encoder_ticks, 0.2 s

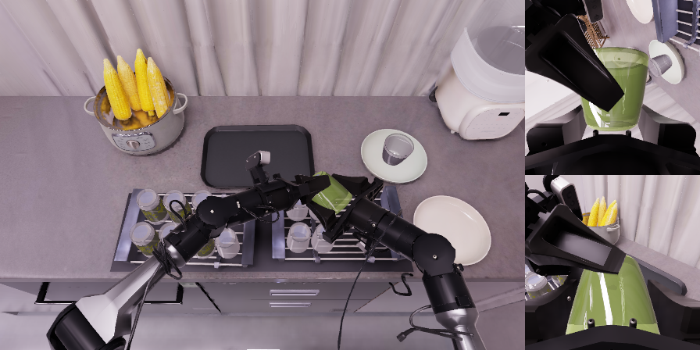R joints 5 66 -59 65 41 109, 318 -132 275, 68 67 -30, 70 -71 0, 74. L joints -41 98 -86 -78 25 19, 333 -113 283, 41 -89 -19, 36 35 -86, 59. Camera 10 -11 859, 51 1 -86, -1 -100 -1
2109,2794,1378,2785,2519,3284,74,1580,3163,1064,1158,2327,2270,59

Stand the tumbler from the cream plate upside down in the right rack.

2107,2798,1378,2769,2530,3293,86,1581,3161,1062,1162,2328,2263,45
